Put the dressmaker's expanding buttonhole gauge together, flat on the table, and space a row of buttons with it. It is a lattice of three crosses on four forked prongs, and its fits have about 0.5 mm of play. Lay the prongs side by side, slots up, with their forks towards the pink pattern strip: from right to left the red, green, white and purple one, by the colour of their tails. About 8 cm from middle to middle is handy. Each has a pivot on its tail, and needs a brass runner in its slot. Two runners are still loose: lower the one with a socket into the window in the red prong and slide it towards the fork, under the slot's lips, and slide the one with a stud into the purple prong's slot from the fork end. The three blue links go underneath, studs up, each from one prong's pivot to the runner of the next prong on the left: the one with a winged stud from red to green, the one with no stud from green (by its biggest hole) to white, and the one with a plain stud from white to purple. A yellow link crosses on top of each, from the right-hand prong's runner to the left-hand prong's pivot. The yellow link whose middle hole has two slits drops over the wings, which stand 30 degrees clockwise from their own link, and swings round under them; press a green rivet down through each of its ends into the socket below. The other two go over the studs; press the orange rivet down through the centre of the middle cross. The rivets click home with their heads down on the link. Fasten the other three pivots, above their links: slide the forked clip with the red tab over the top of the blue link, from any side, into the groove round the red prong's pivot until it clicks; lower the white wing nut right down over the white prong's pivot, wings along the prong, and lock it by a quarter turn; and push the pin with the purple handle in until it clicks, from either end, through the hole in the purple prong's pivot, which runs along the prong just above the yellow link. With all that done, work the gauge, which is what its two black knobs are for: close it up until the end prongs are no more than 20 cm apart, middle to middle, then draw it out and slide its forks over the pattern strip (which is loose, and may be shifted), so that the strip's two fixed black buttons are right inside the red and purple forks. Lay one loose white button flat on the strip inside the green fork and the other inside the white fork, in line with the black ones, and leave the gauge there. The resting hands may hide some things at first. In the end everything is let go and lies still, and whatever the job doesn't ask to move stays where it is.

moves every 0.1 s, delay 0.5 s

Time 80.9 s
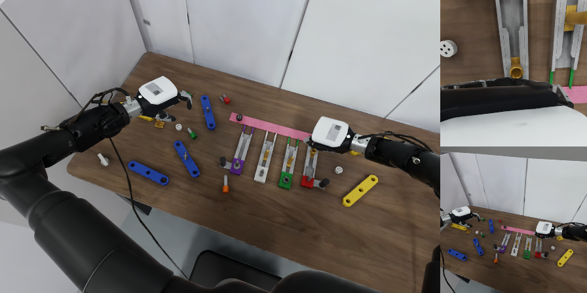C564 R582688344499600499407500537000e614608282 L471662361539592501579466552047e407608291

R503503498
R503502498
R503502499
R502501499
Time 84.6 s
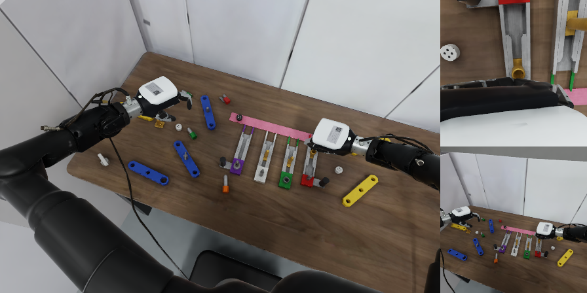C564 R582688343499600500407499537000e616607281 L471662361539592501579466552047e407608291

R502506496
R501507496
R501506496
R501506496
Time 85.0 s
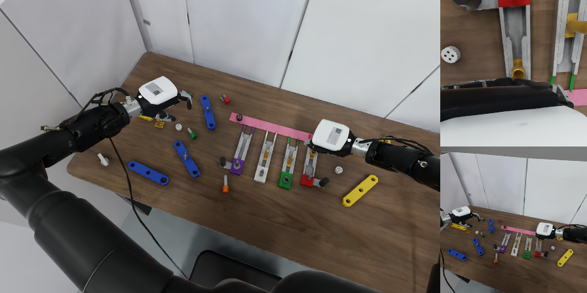C564 R582688342500600501407500537000e617607280 L471662361539592501579466552047e407608291

R502506496
R502506496
R501506497
R501506497
R501506496
R501506496
R501505497
R501506496
R501499498
R501492499
R501486496
R501481495
R500480486501497502514
R499481477501495502505
R498485477501496502540
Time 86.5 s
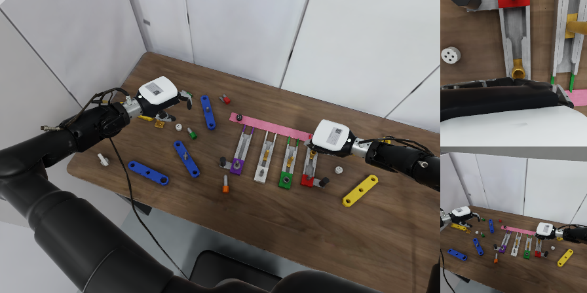C564 R582688342500600500407500537000e618606280 L471662361539592501579466552047e407608291

R497487483501497502540
R498490497503499502538
R499494507504500501520e504502497
R499495511504501501512
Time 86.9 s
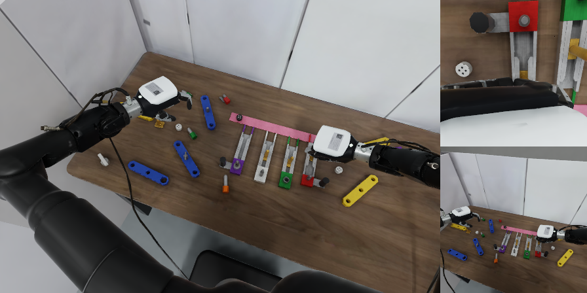C564 R582687333501600494406503533002e621602278 L471662361539592501579466552047e407608291

R498496511503502502505
R500495510503501502505
R499493510503501502505
R498491510503501502500
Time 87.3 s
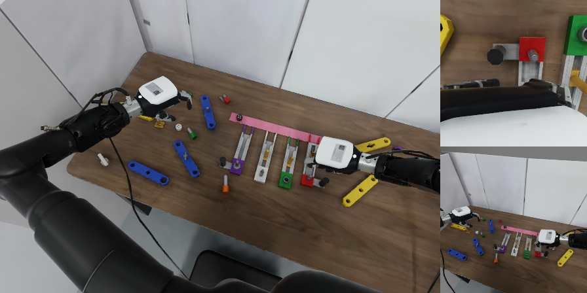C564 R581686325501600492404503529042e624598276 L471662361539592501579466552047e407608291

R498490510503501502500
R498490510503501502500
R497490510504501502500
R498493507503501501500
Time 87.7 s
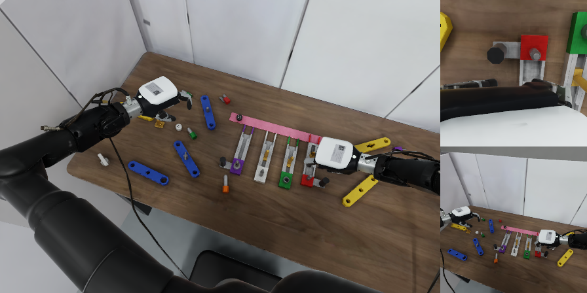C564 R582687325502600493404504529049e625600275 L471662361539592501579466552047e407608291

R499495505
R500497503
R500498502
hold
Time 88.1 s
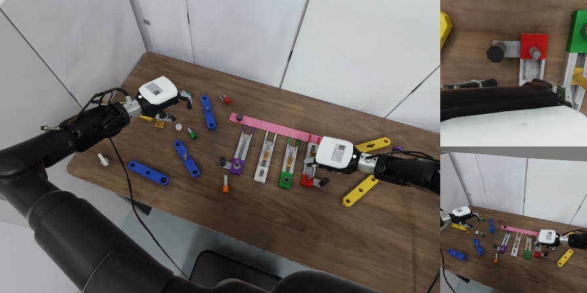C564 R582687325501600493404503529049e625600275 L471662361539592501579466552047e407608291

hold
hold
hold
hold
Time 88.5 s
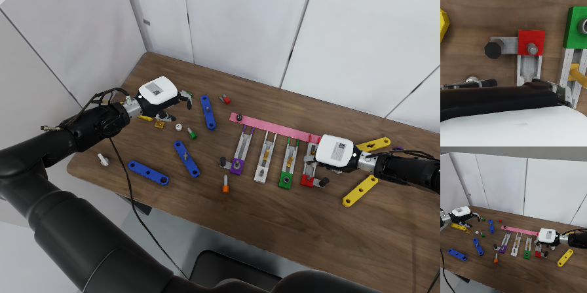C564 R581686327501600495404502529049e625600275 L471662361539592501579466552047e407608291

R493502505
R487504510501500501500
R486505509
R489506506501500501500
R493509504
R496511501
R498511499
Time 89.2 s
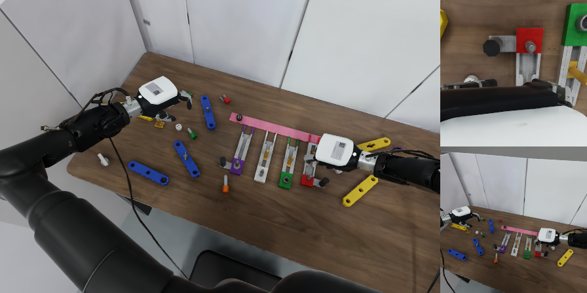C564 R581686327500600495405501530049e625600275 L471662361539592501579466552047e407608291

R500510498
R500509498
R499510498
R498509498
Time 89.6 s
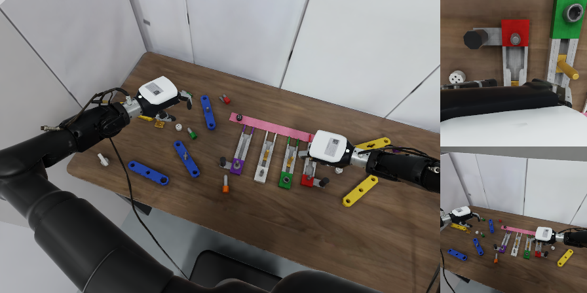C564 R577687331499600498405500530049e622602278 L471662361539592501579466552047e407608291

R499508498
R499507498
R499505499
R499504498
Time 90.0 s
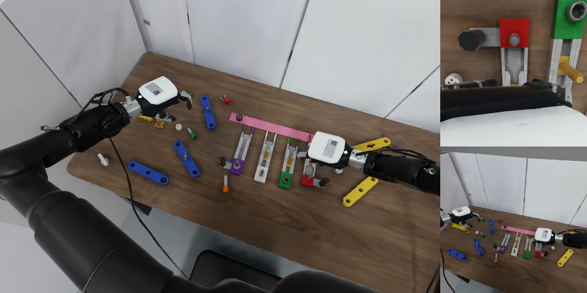C564 R577689331499600498405499531049e621605278 L471662361539592501579466552047e407608291

R499503498499499500467
R499503498499499500467
R499503499500499499483
R499502498500499499490
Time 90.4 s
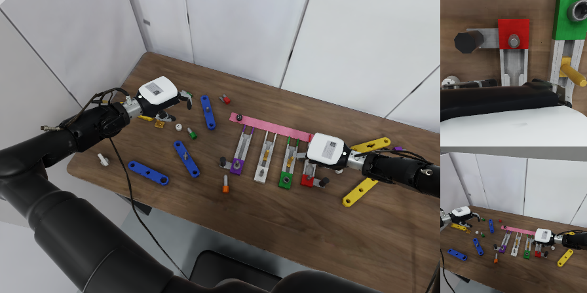C564 R577691331498600498405499531049e621606278 L471662361539592501579466552047e407608291

R498502498499499500490
R499502499499499500490
R499502499
R499502498
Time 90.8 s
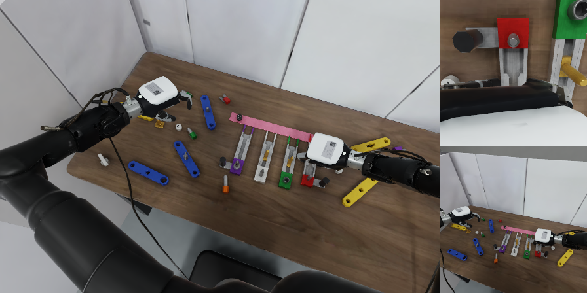C564 R577691332499600498405499531036e621606278 L471662361539592501579466552047e407608291

R500502498
R500502499
hold
R500501498
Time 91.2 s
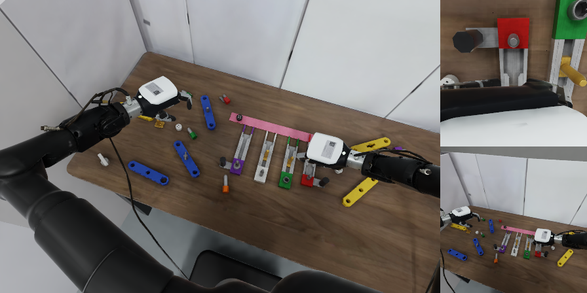C564 R577691332499600498405499530036e620607278 L471662361539592501579466552047e407608291

R500501498
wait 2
R500498499
R500495499
R501495494
R503494490
R504493489
R505493490
R505494494
R504493496
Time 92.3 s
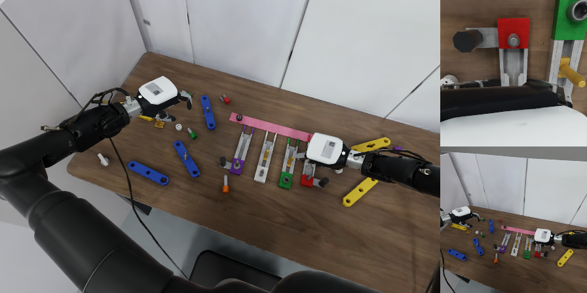C564 R577691332499600498405499530036e620607278 L471662361539592501579466552047e407608291

R504493497
R504493497
R504492500
R503493504503501500490
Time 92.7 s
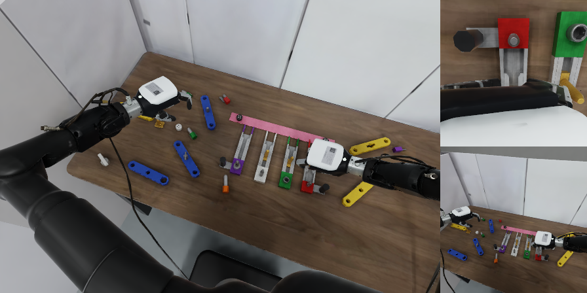C564 R576691326498600496404499529036e623605276 L471662361539592501579466552047e407608291

R502494508504501500490
R502496508503501500490
R502498508
R503496508
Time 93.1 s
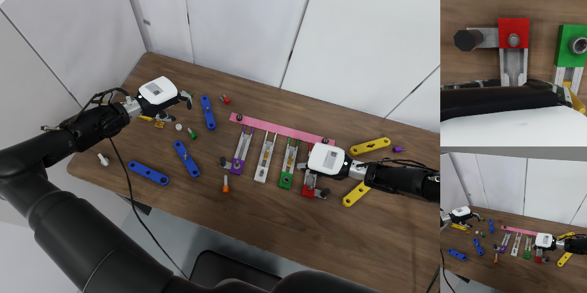C564 R576691323498600495404500529036e624604275 L471662361539592501579466552047e407608291

R503496507e504501497
R502496506e504501497
R503496506
R504496505
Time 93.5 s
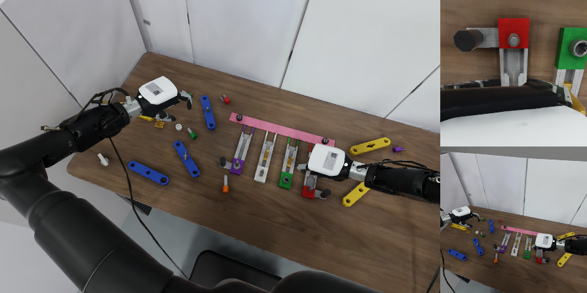C564 R576691322499600495404500529036e625604275 L471662361539592501579466552047e407608291

R504496505
R503496505
R502496504
R501497503
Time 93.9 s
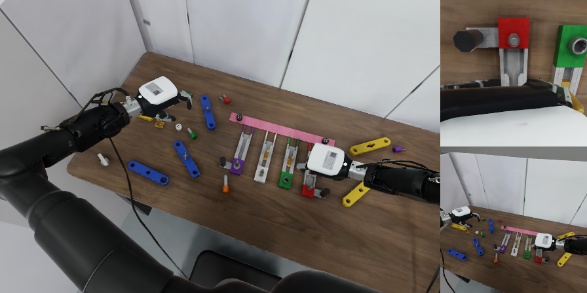C564 R576691323498600497404499528036e625605275 L471662361539592501579466552047e407608291

R500498502
hold
hold
hold
hold
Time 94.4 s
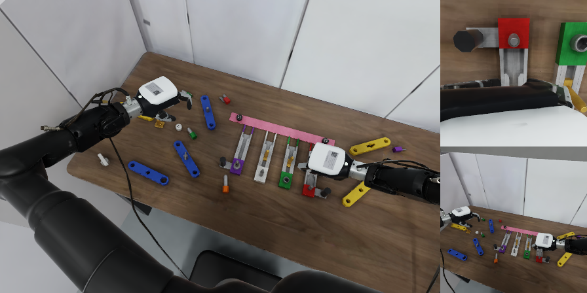C564 R577691323499600497404500529036e625605274 L471662361539592501579466552047e407608291

R499499500500500500528
R499499500500500500528
R499499500500500501515
R500501499500500500505
R500502498500500500505
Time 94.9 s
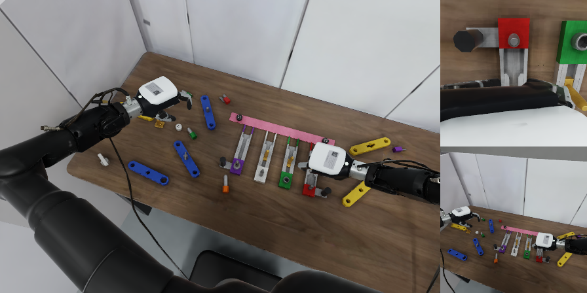C564 R577691324499600497405500530036e625605274 L471662361539592501579466552047e407608291

R500501498500500500505
R501501500
hold
hold
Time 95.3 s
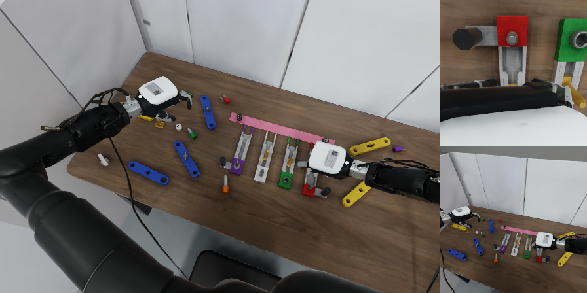C564 R577690324498600498405499530049e625605274 L471662361539592501579466552047e407608291

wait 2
R499496499 L501501486499500507500
R499492499499500500500 L502502472499500513500
R508483496499504501500 L504520467499501513500
R516473496499507502500 L504540469499501511500
R539474488499517506496 L504552469497500511507
R557477482499525509500 L507553466496500511507
R567476477499529510495 L506532466497501512500
R566475473499529511500e544490434 L505513466497501512500
R562471474501528511500e537490431 L506503478498501506500
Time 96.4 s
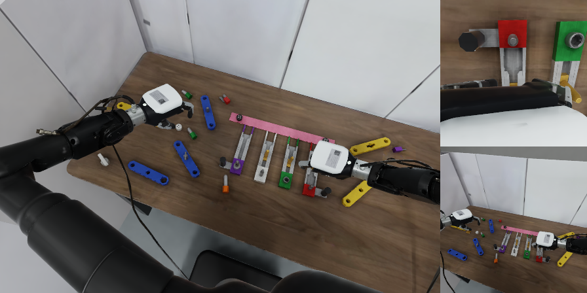C564 R578687323497600497405498532049e628602272 L471665353526597503582477552047e404604288

R563469475502529511500 L503503492e499508495
R564471474503529510500 L500506499e499511495
R562471474504528509500 L500508499
R552483479504523507500 L501507497
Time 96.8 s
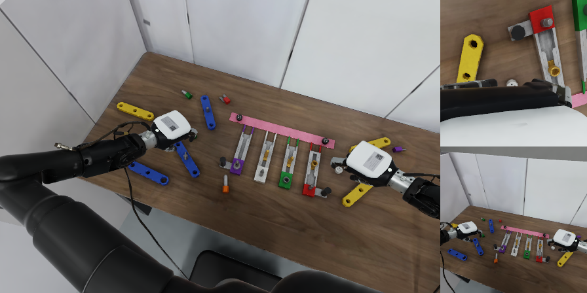C564 R598676317485599500422488561049e641595255 L472682341508600500585493552047e405610288

R543494484504519505500 L500504498
R522502490502510503500 L500502499
R508503495500503501500e502505491
hold
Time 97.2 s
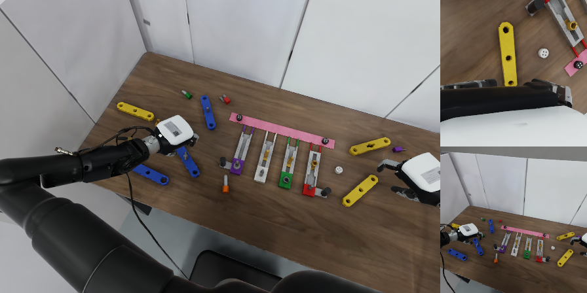C564 R622664307473595513453475585049e651591231 L472682339505600501585496552047e404611287

hold
R501502498
R501502498
hold
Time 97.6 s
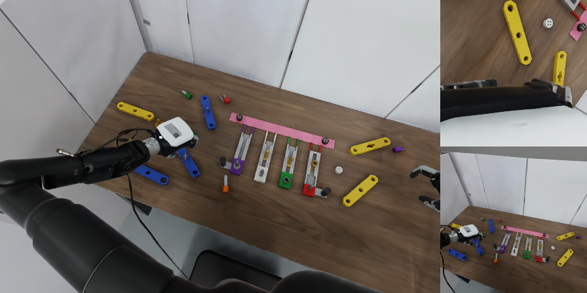C564 R635661302471593523473469591049e653589220 L472683338505600500585496553047e404612287

hold
hold
hold
hold
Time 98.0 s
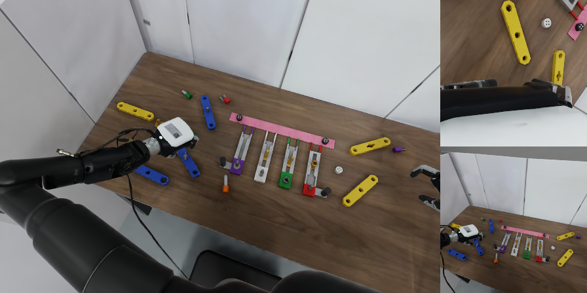C564 R636661302471593524474468591049e653590219 L472683338505600500585496553047e404612287

L500507500
L500513499
L501515498
L502510498
L501508499
L501507500e500512495
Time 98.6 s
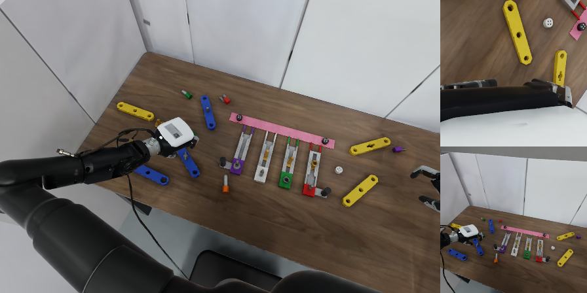C564 R636661302471593523474469591049e653590219 L472684338505600500585496552047e405612287

L501506500e500512494
L501507499
L500508499
L500507499
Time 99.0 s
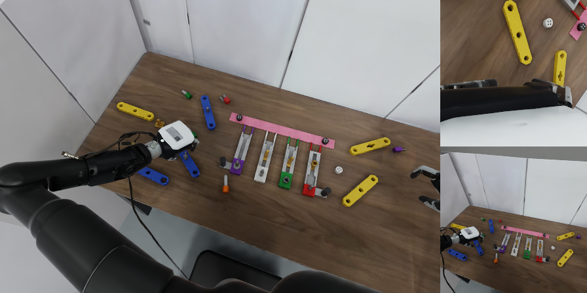C564 R636661302471593523474469591049e653590219 L472688338504600500585497553047e405615287

L500505499
L501504500
L501502500e500507496
Le500506496
